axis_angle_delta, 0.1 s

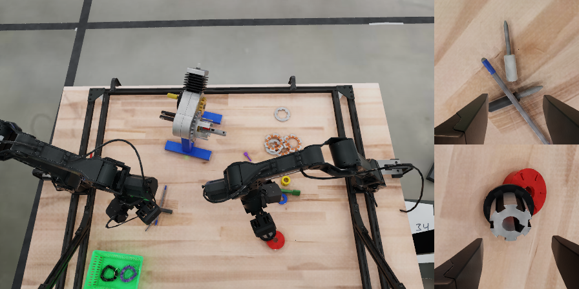R -127 -119 88, -41 -30 -86, -84 -25 48, 49. L -86 231 71, -22 -23 -95, 64 70 -32, 38. Camera -276 -16 1053, 38 2 -92, 0 -100 -3

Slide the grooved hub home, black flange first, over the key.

right position: 0.0 0.0 0.0; gripper: 4.8
left position: 0.0 0.0 0.0; gripper: 3.9
